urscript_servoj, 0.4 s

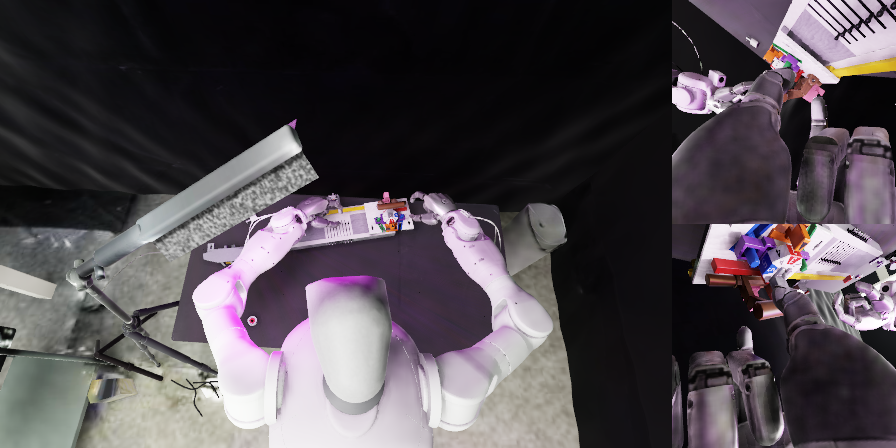R joints 65 -54 18 73 -90 -2 5, 583 -232 138, 25 49 -84, -97 10 -23, 42, tips -48 -70 199, -46 -123 200, -26 -79 97, -5 -80 91, 14 -85 82. L joints 65 -32 14 65 -85 1 8, 555 33 114, -7 -70 -71, 99 -12 2, 31, tips -43 82 193, -43 123 194, -22 83 95, -3 85 90, 15 90 78. Camera 7 29 1301, 40 1 -91, 1 -100 -1
servoj([1.1324, -0.9342, 0.3074, 1.2767, -1.5775, -0.0345, 0.0943]) # right
rq_move(142) # right
set_thumb([-0.048, -0.070, 0.199]) # right
set_index([-0.046, -0.123, 0.200]) # right
set_middle([-0.026, -0.079, 0.097]) # right
set_ring([-0.005, -0.080, 0.091]) # right
set_little([0.014, -0.085, 0.082]) # right
servoj([1.1388, -0.5573, 0.2387, 1.1322, -1.4768, 0.0161, 0.1403]) # left
rq_move(172) # left
set_thumb([-0.043, 0.082, 0.193]) # left
set_index([-0.043, 0.123, 0.194]) # left
set_middle([-0.022, 0.083, 0.095]) # left
set_ring([-0.003, 0.085, 0.090]) # left
set_little([0.015, 0.090, 0.078]) # left

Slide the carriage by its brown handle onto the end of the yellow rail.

servoj([1.1064, -0.9010, 0.2936, 1.2492, -1.5905, -0.0724, 0.0979]) # right
rq_move(136) # right
set_index([-0.046, -0.122, 0.200]) # right
rq_move(168) # left
set_thumb([-0.044, 0.082, 0.193]) # left
set_index([-0.042, 0.122, 0.194]) # left
